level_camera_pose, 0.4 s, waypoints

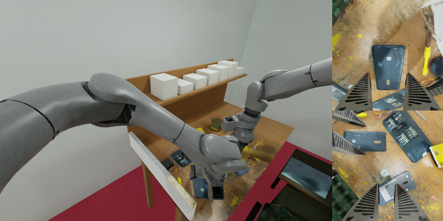R 325 520 474, -8 100 3, 3 -3 100, 42. L 168 589 387, 0 91 41, -100 -1 3, 96. Base. Camera 618, 0 50 87, 100 0 0
R581630368492600503503497600042 L542647347500591541400499503096 B500500500

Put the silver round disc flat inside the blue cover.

R580635369498600501485498599043 L538638349504592539400506498097
